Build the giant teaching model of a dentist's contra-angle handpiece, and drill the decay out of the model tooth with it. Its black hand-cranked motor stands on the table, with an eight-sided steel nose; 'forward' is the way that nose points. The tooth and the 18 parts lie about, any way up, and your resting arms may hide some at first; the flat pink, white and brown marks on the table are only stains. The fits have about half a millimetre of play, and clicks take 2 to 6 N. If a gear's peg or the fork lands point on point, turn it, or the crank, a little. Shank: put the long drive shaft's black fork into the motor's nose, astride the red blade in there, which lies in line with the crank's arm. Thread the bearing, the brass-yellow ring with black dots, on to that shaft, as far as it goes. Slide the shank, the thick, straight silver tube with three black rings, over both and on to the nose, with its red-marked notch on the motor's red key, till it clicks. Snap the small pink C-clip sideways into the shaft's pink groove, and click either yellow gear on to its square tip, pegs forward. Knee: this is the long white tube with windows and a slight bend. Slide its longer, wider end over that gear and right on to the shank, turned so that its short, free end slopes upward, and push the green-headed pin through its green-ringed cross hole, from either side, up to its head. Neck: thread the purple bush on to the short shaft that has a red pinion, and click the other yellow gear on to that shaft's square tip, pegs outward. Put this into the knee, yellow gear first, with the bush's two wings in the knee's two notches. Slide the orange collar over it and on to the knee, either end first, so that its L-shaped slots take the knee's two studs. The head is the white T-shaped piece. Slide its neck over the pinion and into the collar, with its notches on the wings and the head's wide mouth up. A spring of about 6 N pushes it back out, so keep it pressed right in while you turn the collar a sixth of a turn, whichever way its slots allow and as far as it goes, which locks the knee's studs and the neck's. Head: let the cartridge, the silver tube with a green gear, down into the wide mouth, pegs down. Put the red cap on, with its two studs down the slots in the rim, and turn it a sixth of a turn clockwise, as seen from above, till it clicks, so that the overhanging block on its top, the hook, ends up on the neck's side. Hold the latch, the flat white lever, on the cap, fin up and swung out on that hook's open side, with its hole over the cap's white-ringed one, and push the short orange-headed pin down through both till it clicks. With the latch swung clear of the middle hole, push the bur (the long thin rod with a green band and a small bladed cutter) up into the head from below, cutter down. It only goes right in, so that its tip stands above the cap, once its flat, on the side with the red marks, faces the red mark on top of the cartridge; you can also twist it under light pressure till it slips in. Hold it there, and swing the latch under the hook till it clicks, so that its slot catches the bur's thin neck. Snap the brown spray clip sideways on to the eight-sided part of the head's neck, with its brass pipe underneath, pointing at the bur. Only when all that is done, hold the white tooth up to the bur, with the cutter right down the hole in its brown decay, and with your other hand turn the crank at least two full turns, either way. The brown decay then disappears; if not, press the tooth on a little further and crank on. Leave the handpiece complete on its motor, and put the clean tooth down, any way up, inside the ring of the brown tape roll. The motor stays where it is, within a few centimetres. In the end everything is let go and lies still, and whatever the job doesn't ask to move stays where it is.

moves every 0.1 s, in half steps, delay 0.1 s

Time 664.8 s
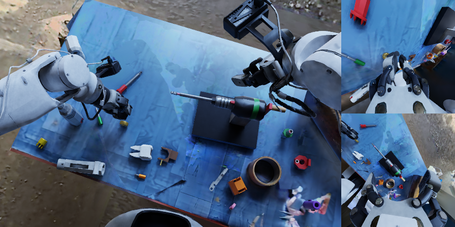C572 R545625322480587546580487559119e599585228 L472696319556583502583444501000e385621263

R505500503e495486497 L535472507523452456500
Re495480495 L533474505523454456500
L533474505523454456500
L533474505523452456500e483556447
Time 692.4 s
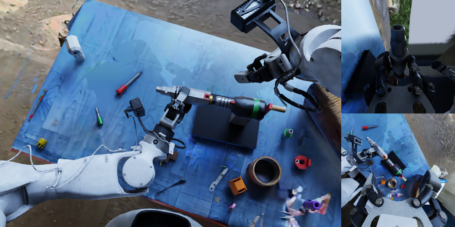C572 R546625323480587545581489558120e597580227 L513675326548500588500400500044e408652258

L521496494
L521496494
L522496496
L522496496
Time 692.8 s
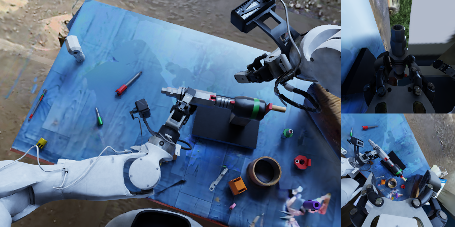C572 R546625323480587545581489558120e597580227 L517675325548500588500400500044e411653258

L522496496
L521496494e515510494
L523496493e517512493
L523496493
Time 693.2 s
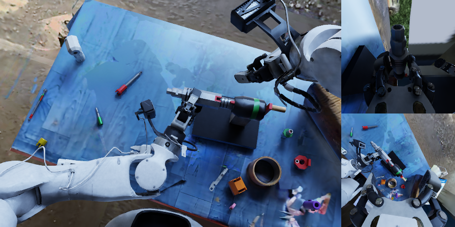C572 R546625323480587545581489558120e597580227 L520675324548500588500400500044e414654258

L523496493
L523496493
L523496493
L523496493
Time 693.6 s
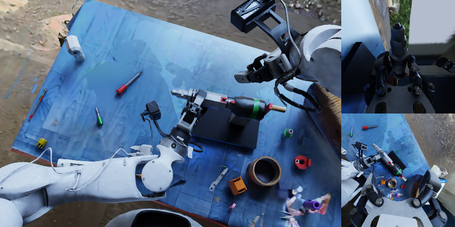C572 R546625323480587545581489558120e597580227 L524675323548500588500400500044e418655257

L521496494
L519496495
L515496496
L515496496
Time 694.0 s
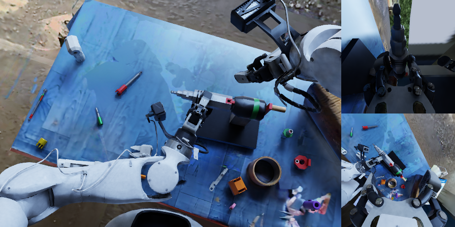C572 R546625323480587545581489558120e597580227 L527675323548500588500400500044e420656257

L517496495
L517496495
L512496497
L500500500500500500490
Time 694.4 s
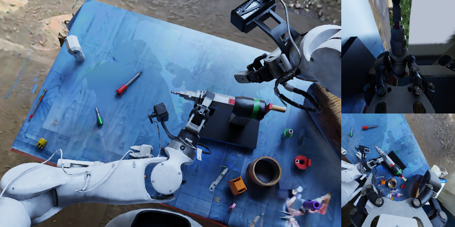C572 R546625323480587545581489558120e597580227 L528675322547500588500400500044e422656257

hold
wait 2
L502500499500500500516
L502500499500500500516
L502500499500500500514
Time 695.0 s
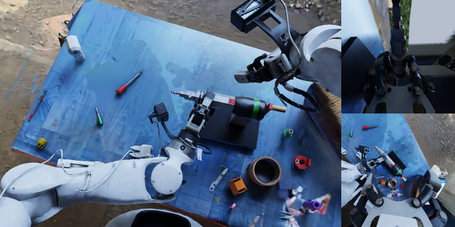C572 R546625323480587545581489558120e597580227 L529675322547500588500400500055e422656257

hold
hold
hold
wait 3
R501512487497508503460 L496500493
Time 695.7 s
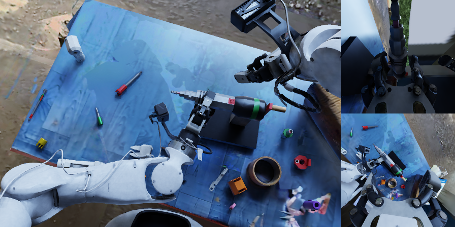C572 R546625323480587545581489558120e598581226 L529675322547500588500400500058e422656257

R501526473494516508460 L492500488
R502548449490532515460 L481500468
R504566434485544521460 L470502452
R504574426479548522466 L444494458503502510540
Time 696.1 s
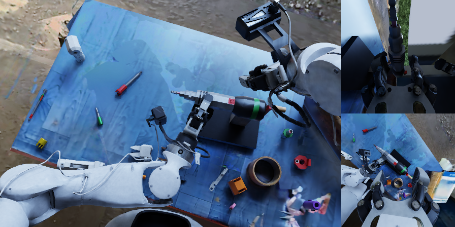C572 R546633315481588544592501539063e602584222 L525674317546499589500400499058e417656256

R503570429480552524480 L423486470505504517540
R502564435480554526493 L399472495510504528540e390470492
R501562437478554527500 L390464508512504536532e382454488
R500558442480556526500 L382462517516502541520
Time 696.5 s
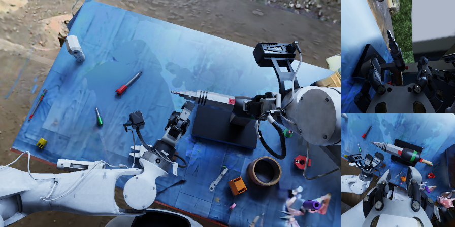C572 R547646302481590539598522498043e608590215 L507670315548504587520402493112e399650255

R500556442480556526500e525550470 L386460516517504545509
R500554442479556529500 L390460514518506549500
R501552444479556529500 L392460514519506551500
R511552445478564525500e504454455 L392462516519506551500e412418454
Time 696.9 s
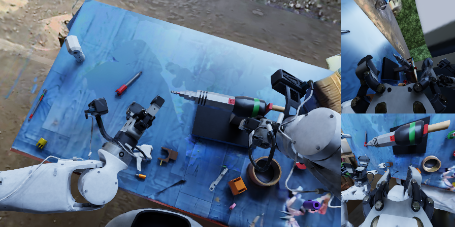C572 R546656292476591534584537459043e612595209 L484663318549510586551416481120e379634251

R514556440476570525500e512492453 L392462516519506553500e420420444
R513560436475572528500e517518451 L390464516521504552500
R510564433473570530500e521530448 L390462516521504552500
R506562434475568530500 L390464516519502551500
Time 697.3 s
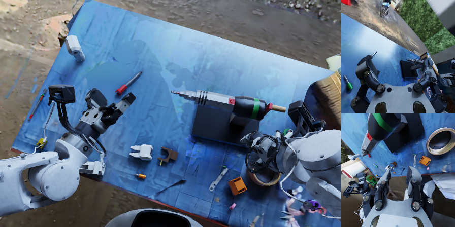C572 R548666281474591532547541422043e614594201 L463657321548516586577445467120e364618239

R504556439478560527500 L388462517519502551500
R502552441480556526500 L386462516518504549500
R502554441478558527500 L382462517517502545500
R501558437477558529500 L381462519516502541500
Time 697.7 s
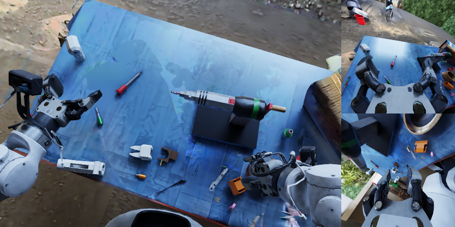C572 R549677270470590531501533406043e617603190 L441650324544522587589479460120e357604225

R501560437479558529500 L383462519513502538500
R500562434478556527500 L405470516510498526500
R496564428478554527500 L433476513507498517500
R497568424480554526500 L468490505502500508500
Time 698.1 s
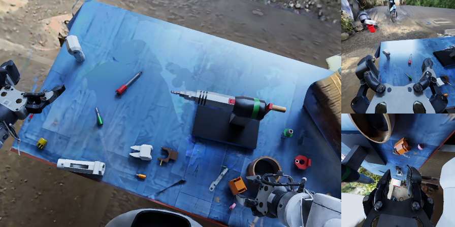C572 R550689258466588532458517411043e616614175 L424644327541524588590500457120e355597213

R499572421480552526500 L484494502e501486498
R497558437485536521500 Le501490504
R497542453489524513500e483504455
R498520478495512505500e496492485
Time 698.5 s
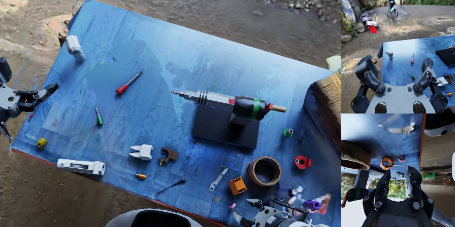C572 R550700246463586534433501425043e612622160 L422644328541524588591502458120e355595212

R499508488
hold
hold
hold
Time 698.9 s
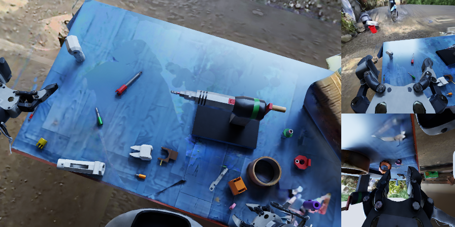C572 R550701245463587533433500426043e612621160 L421644328540524588591501458120e355595212

hold
R495506504
R492514508500502500500
R486530510500504500500
R483538513
R484540509498500499500
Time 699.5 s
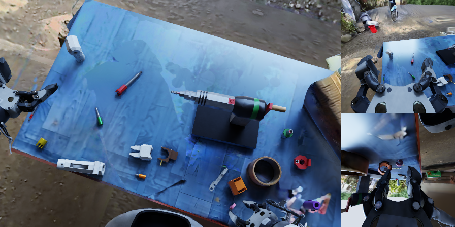C572 R547706248463586536430500428043e615618168 L421644328540524588591501458120e355595212

R490536507
R492528502
R496520499
R499512496
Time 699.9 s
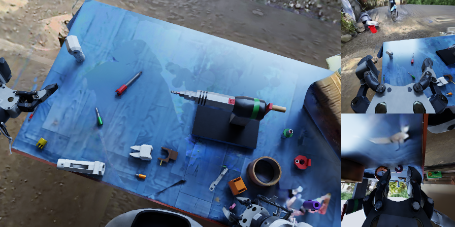C572 R545711250464586535431500428043e617613182 L421644328540524588591501458120e355595212

R501506498
R502504499498502501460
R502502499500502500460
R502502499500500500471
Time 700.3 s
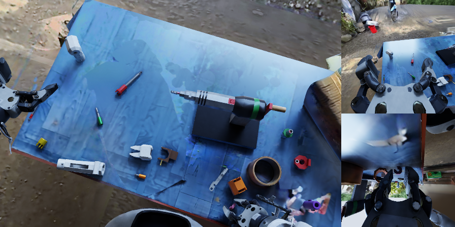C572 R545711249464586535430500428020e617612183 L421644328540524588591501458120e355595212

R501502498500500500481
R501502498498500501481
R501502498498500501481
hold
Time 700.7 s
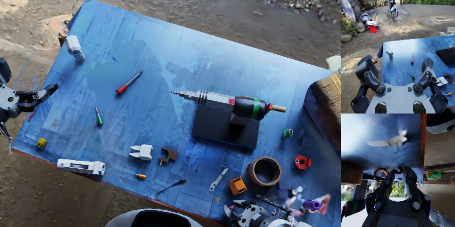C572 R545711249463586535430499428020e617612183 L421644328540524588591501458120e355595212

hold
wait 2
R502490501
R502480501
R502458506
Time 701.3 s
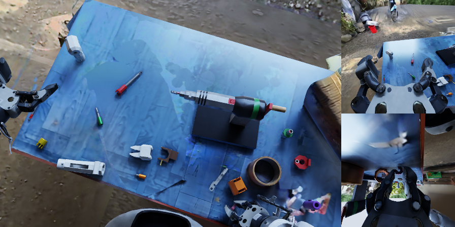C572 R546710249464587534430499428020e617614179 L421644328540524588591501458120e355595212

R505442511
R511434524
R514434529
R520434534506502498490
